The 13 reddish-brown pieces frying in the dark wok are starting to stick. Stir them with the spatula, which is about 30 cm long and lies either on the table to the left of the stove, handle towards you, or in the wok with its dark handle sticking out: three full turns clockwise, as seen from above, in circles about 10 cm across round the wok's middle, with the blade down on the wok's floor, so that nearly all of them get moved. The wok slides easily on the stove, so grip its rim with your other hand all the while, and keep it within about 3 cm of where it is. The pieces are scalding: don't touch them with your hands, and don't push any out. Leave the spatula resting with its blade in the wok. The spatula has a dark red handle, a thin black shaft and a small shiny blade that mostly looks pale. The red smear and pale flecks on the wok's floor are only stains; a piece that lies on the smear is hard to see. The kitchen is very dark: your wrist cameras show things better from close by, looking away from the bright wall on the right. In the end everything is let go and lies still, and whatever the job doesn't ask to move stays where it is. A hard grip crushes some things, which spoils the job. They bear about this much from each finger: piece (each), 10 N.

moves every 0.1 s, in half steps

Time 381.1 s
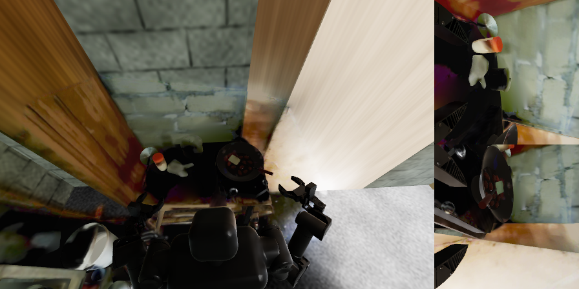C552 R596737371451527583587503550095e583762265 L409738350518528594598500481095e427759227

R489496507499494497490
R481494513497488497490
R476492516495484494491
R476494516495484494495
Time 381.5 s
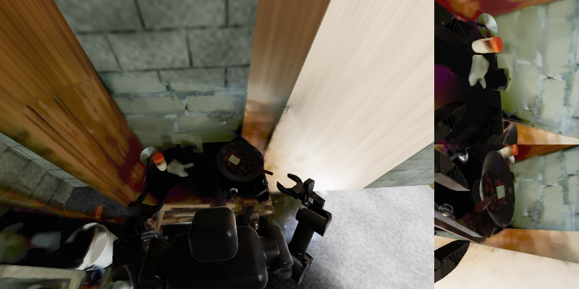C552 R592736374445530578582501557085e587760267 L409738350518528594598500481095e427759227

R482494511499490497500
R482496511499490497490
R477494514497486497490e538480512
R474492517495484496491e545476516
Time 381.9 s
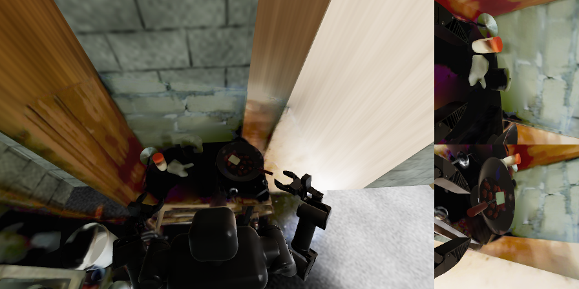C552 R588735377439533573577501564076e593758270 L409738350518528594598500481095e427759227

R478496516494486494500
R484496512497490497500
R484496510499490497489
R482496511497488497489
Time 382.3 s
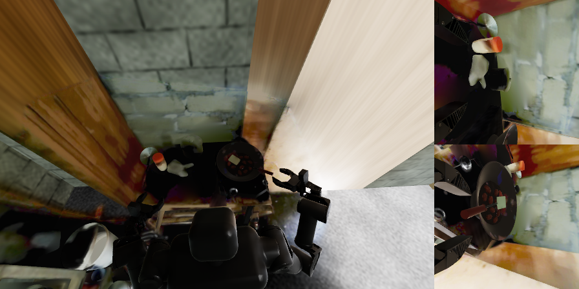C552 R584734379435537567572500570069e599754273 L409738350518528594598500481095e427759227

R482494511497488497492
R484494510497490497500
R484494510497490497500
R485496508499490497500
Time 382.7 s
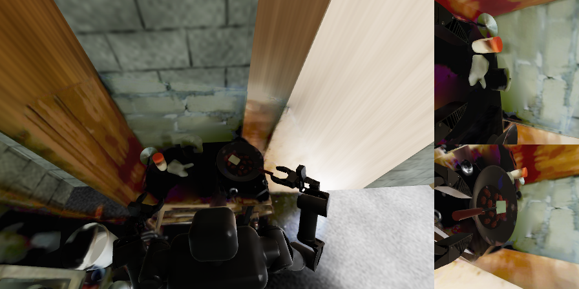C552 R581733381431539561566500575064e603751277 L409738350518528594598500481095e427759227

R489498507498494499500
R490498505498494499489
R490496505499494497489
R489496507499494497491
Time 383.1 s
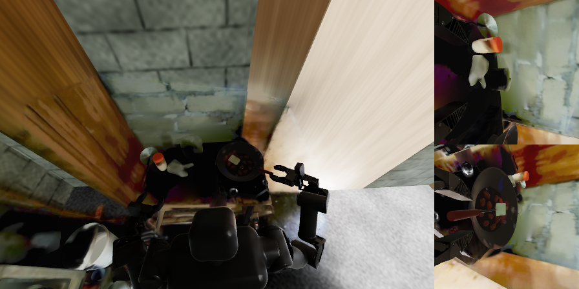C552 R580732382430541558563500577055e604750279 L409738350518528594598500481095e427759227

R490496505499494497500
R492498504
R492498504498494499500
R492498504498494499500
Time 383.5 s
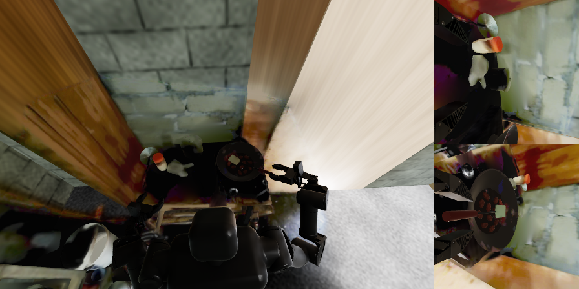C552 R578732383428542555561500580053e606748281 L409738350518528594598500481095e427759227

R492496506
R491498503498496499500
R492498504499494497500e515486505
R494498505
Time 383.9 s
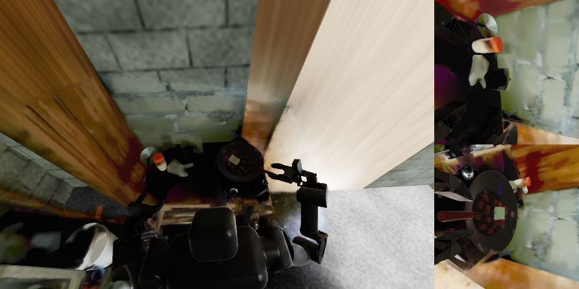C552 R577731384427543553558500581053e608746283 L409738350518528594598500481095e427759227

R494500505499496497500
R492500504
R492496504498494499500
R495498503
